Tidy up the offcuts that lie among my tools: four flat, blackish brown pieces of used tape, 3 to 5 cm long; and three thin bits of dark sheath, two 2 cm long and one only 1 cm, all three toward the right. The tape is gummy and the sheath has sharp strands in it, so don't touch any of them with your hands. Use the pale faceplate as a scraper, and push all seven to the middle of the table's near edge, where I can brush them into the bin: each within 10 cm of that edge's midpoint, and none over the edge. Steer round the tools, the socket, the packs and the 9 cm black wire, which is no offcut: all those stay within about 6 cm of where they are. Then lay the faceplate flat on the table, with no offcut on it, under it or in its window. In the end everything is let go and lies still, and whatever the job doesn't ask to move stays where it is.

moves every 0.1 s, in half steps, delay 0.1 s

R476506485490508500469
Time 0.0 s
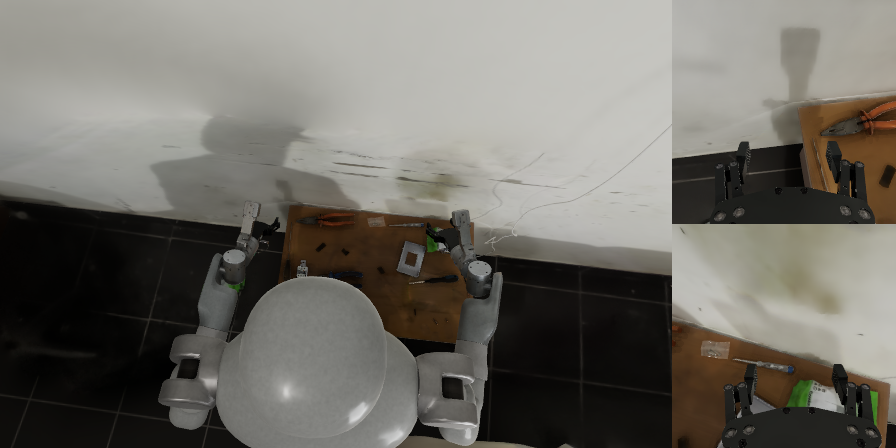C572 R584808352482558580598501521070e576766222 L444815360518561577597500477070e415769232

R452514468482516500469
R435528466480516502479
R440540469480516502495
R452534476484514504500
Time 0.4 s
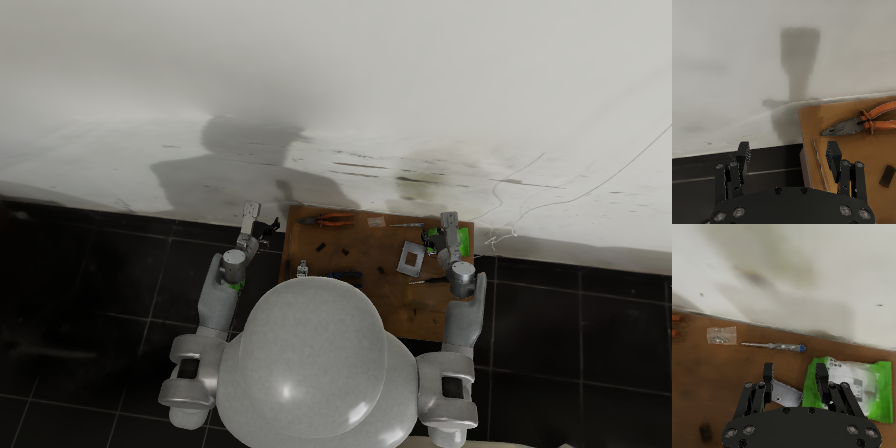C572 R576813346492568573600502509039e569768220 L444815360518561577597500477070e415769232

R458542479482514504500
R462556478480516502500
R463548484484514502500
R468552487482514502500
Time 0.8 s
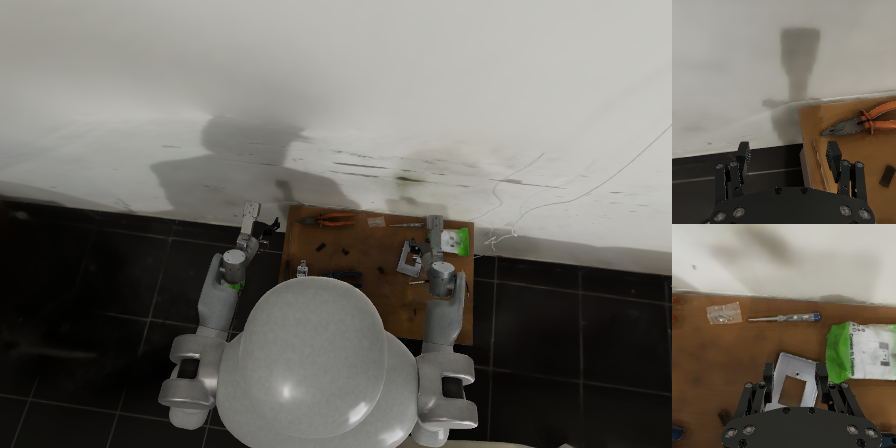C572 R569822341499577564600504497039e559770221 L444815360518561577597500477070e415769232

R473560488480516502500
R473554492484514504500e473506525
R478556495484514504500e480504529
R486562493482514500500
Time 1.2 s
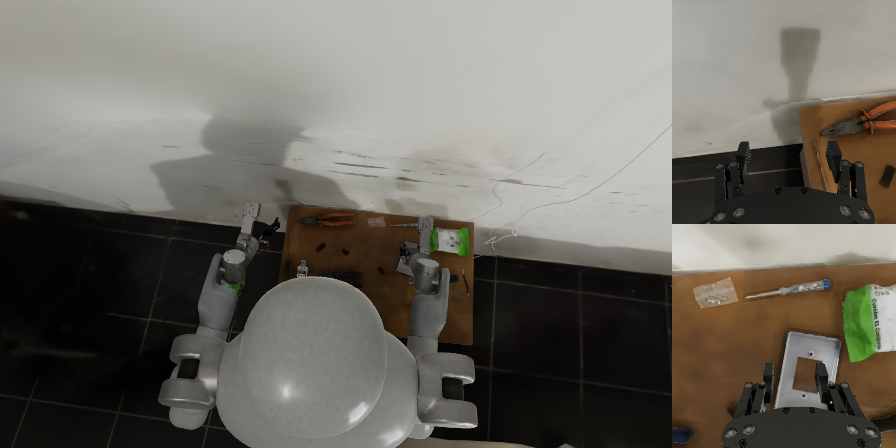C572 R565834338505585553599503485039e550772226 L444815360518561577597500477070e415769232

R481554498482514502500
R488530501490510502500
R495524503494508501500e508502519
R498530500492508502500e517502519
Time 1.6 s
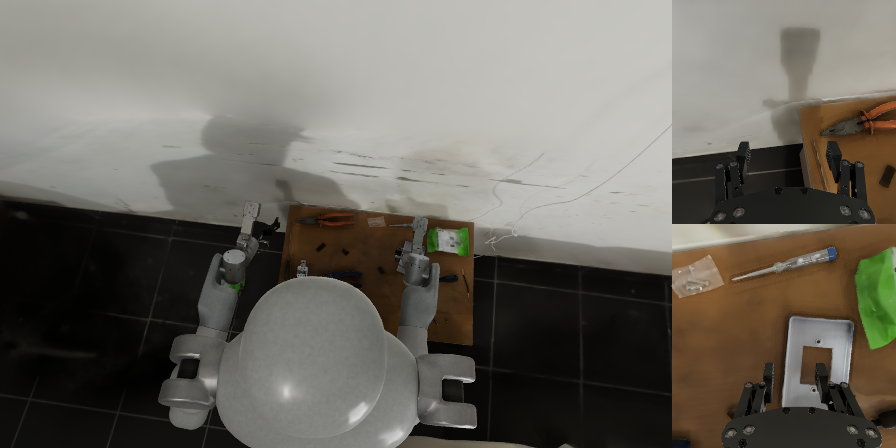C572 R562844337508590544597502476039e546772232 L444815360518561577597500477070e415769232

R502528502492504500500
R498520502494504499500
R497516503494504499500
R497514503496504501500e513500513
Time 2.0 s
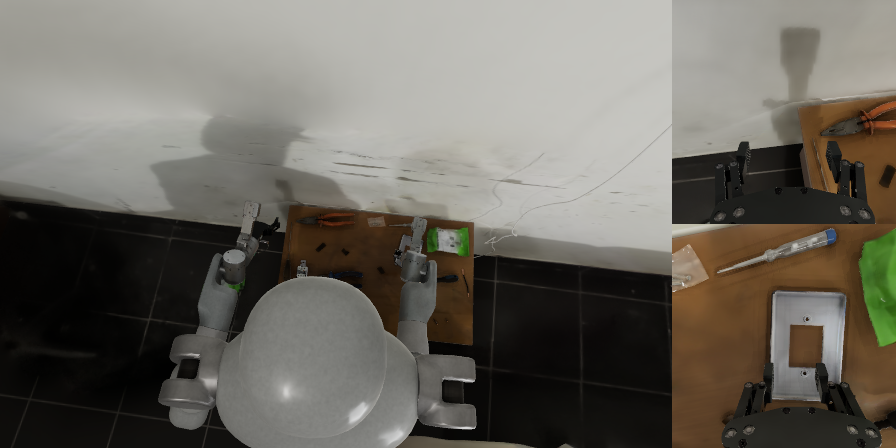C572 R562849337510592539596501473039e547772235 L444815360518561577597500477070e415769232

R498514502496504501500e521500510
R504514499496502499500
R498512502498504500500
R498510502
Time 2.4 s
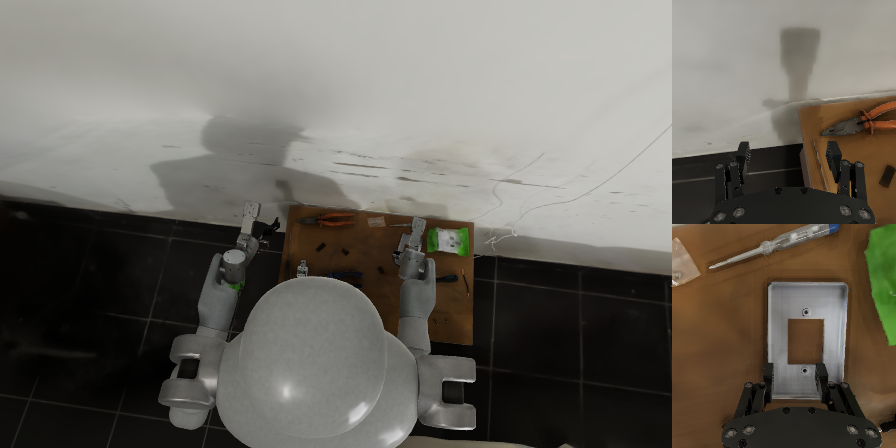C572 R562852337511593535595500470039e549772237 L444815360518561577597500477070e415769232

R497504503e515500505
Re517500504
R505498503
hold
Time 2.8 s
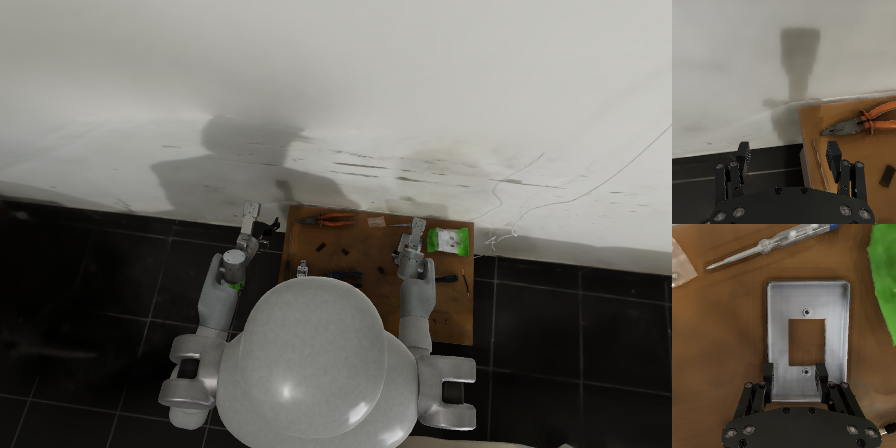C572 R562853337511593535595501469039e550772238 L444815360518561577597500477070e415769232

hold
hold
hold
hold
